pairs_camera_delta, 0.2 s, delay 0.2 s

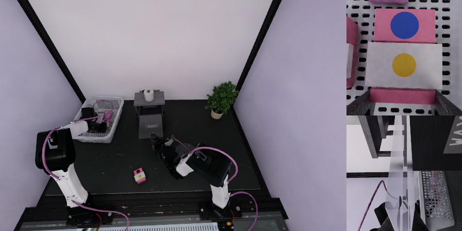R -113 113 821, -54 -65 54, -3 65 76, 8. L -464 85 974, -4 15 99, 100 3 3, 46. Camera 847, 2 -65 -76

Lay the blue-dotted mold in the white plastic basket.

R: position x=+0 y=+0 z=+0 rotation rx=+0.1 ry=+0.0 rz=+0.0 grip=-8 | L: position x=+1 y=+5 z=+12 rotation rx=-0.1 ry=+1.3 rz=+0.1 grip=-11
